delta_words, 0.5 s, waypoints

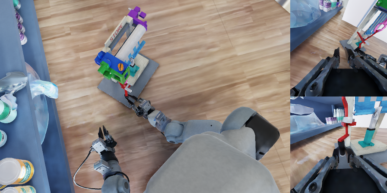R -84 1334 377, -74 24 63, 65 2 76, 19. L -190 1236 206, -28 46 85, 82 -35 46, 17. Camera 1433, 0 96 27, 100 0 0

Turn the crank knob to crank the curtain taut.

R left 1 down 1 away 38 cw 1 close 19 L right 0 tipaway 0 close 1
